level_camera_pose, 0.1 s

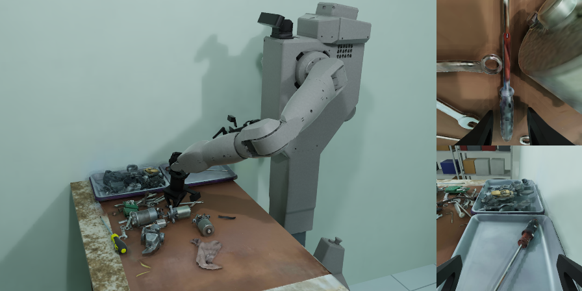R 1 706 1998, -91 21 -36, -36 0 93, 89. L -182 851 1606, -16 98 9, -46 0 -89, 32. Camera 868, 0 34 94, 100 0 0
R500677749409521464464500593089 L455713652484598509454500411032

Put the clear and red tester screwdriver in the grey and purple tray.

R500677749409521464463500593089 L455714652484598509453500412033
